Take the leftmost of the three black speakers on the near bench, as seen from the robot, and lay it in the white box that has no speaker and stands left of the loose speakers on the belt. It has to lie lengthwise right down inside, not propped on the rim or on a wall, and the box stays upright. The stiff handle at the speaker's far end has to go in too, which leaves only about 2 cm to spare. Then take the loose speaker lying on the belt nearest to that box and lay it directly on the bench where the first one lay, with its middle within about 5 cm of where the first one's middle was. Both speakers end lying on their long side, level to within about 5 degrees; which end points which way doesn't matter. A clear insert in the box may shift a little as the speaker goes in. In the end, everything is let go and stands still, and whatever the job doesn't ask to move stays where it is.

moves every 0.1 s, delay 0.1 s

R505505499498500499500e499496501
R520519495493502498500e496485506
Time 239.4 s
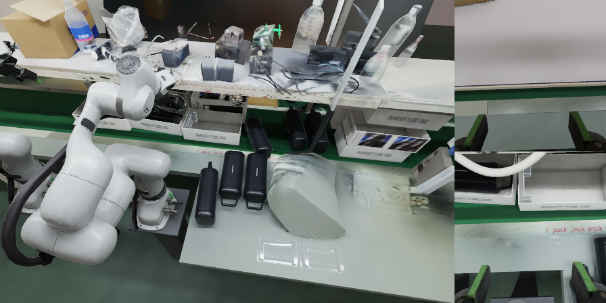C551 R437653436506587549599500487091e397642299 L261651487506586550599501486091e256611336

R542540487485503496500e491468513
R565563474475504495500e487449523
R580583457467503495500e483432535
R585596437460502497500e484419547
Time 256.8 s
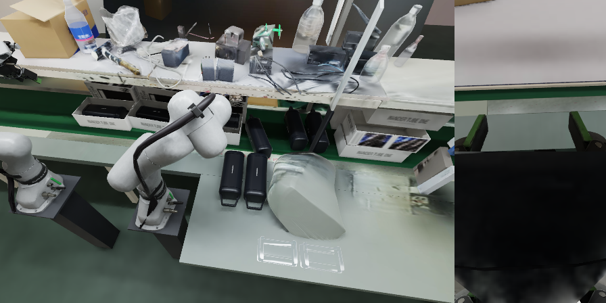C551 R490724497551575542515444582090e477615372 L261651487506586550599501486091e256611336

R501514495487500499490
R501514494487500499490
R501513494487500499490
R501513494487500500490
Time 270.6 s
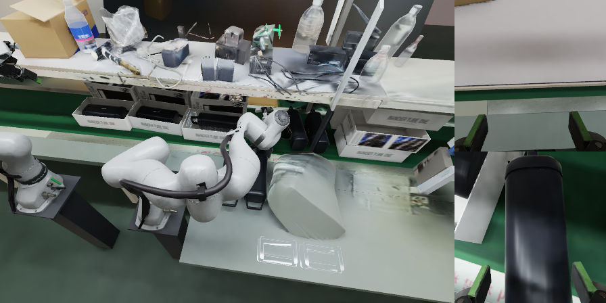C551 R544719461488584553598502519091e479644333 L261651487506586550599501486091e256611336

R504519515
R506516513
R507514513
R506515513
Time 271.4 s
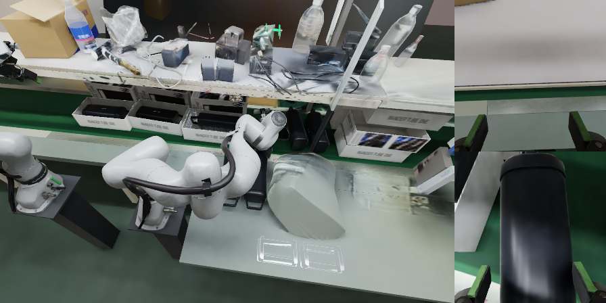C551 R543724464489584553598501518091e481645336 L261651487506586550599501486091e256611336

R502519514
R501520515
R500521515
R499522515
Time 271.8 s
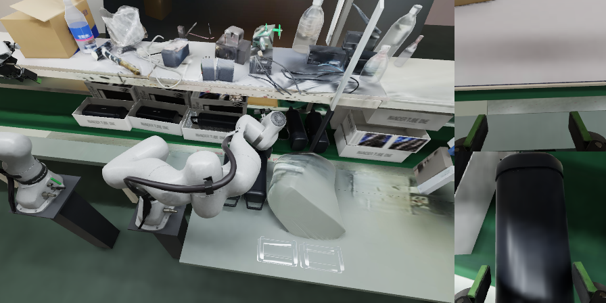C551 R544725465490584553598500518091e482645337 L261651487506586550599501486091e256611336

R499521515
R499518514
R499515513
R499513512
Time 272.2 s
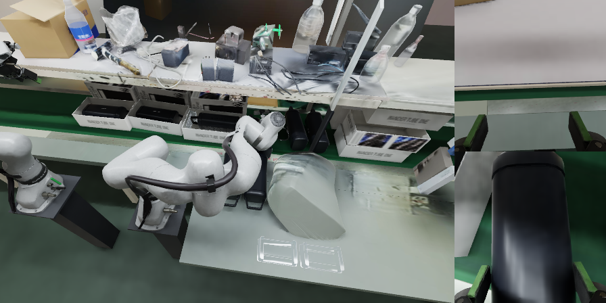C551 R544728466490585552598500518091e483646339 L261651487506586550599501486091e256611336

R499512512
R499512512
R499510511
R499507509
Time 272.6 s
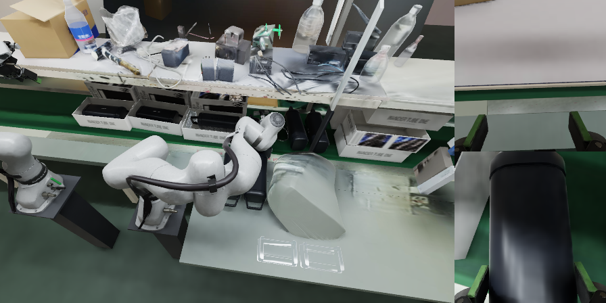C551 R544730468490585552598500518091e484647339 L261651487506586550599501486091e256611336

R499503505
hold
R500498499
R500498499
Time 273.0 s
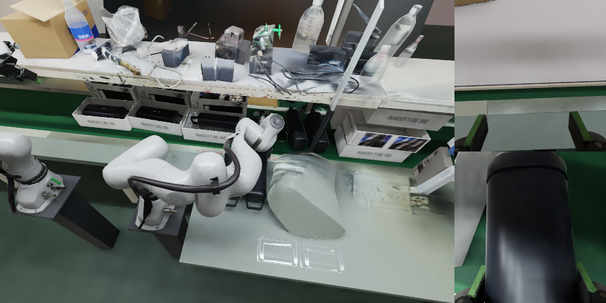C551 R544732469490584554598501518091e485650340 L261651487506586550599501486091e256611336

R500498499
R500498499
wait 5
R500498499500500499460
R500498499500500499460
R500498499500500500460
R500498499500500500460
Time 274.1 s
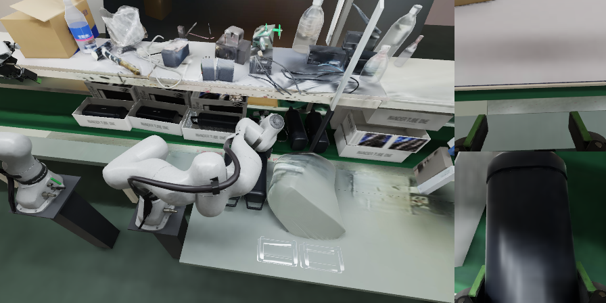C551 R544732470490584554598501518090e485650340 L261651487506586550599501486091e256611336

R500498499500500500460
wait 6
R501489501503501501490
R501480503506501502490
R502470505510502503490
R504461508513503503490
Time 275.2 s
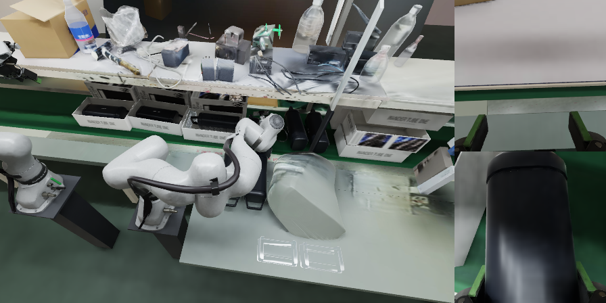C551 R544731469490584554598501518090e484650339 L261651487506586550599501486091e256611336

R505455510515504504490
R505452512516504504490
R506449514518504504490
R506446516520504505490
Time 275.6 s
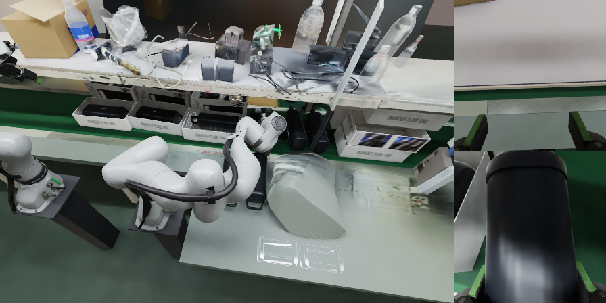C551 R544722470489578562599503514090e482652334 L261651487506586550599501486091e256611336

R505441514521505505490
R504437511522506505490e490511482
R502440503520506504490e487503480
R499445495516506503490
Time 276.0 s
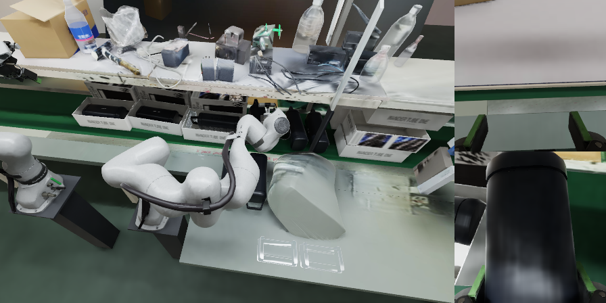C551 R545711471489569572599505510090e480655331 L261651487506586550599501486091e256611336

R497455489511505501490
R496463487508505501490
R496470487506504500490
R496474488504504501490
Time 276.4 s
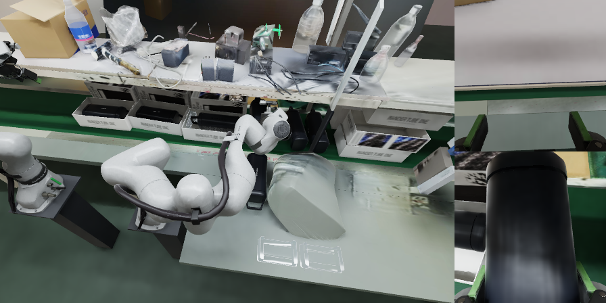C551 R543699466491561578600507506090e475654323 L261651487506586550599501486091e256611336

R497477488503505501490
R497478488502505501490
R497479487500504500490e485479491
R497480487500504500490e485477491
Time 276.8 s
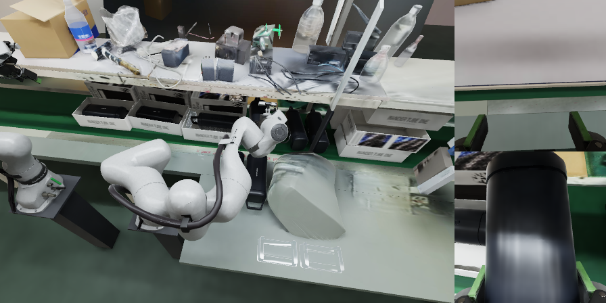C551 R541697461493561579600507503090e470653319 L261651487506586550599501486091e256611336

R497481485499504500490
R497481484498505500490
R496481481498505500490
R495481478497505500490
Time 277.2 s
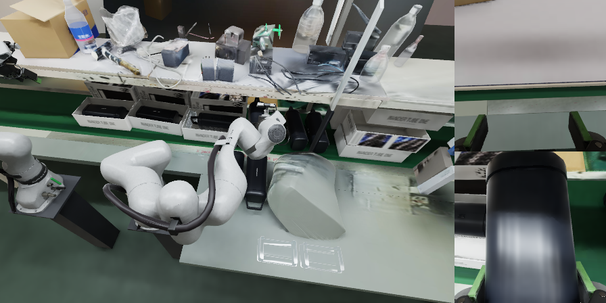C551 R539695455495563578600507501090e465649315 L261651487506586550599501486091e256611336

R492481473497504500490
R489481469496504500490
R485482465495503500490
R482482462495502500490
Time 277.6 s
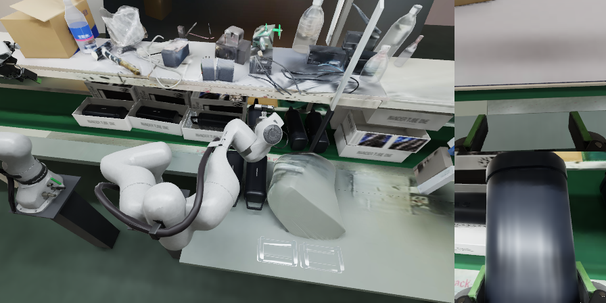C551 R536693446498567575600506498090e457645310 L261651487506586550599501486091e256611336

R487484473497501500490
R485485473497500500490
R483486472497499499490
R484486475497499499490
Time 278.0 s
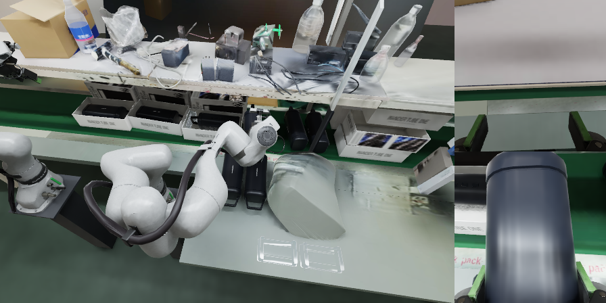C551 R530692435498571570600506497090e447642305 L261651487506586550599501486091e256611336

R482486471497497498490
R480487468497496498490
R480487469497495498490
R478487468498495498490
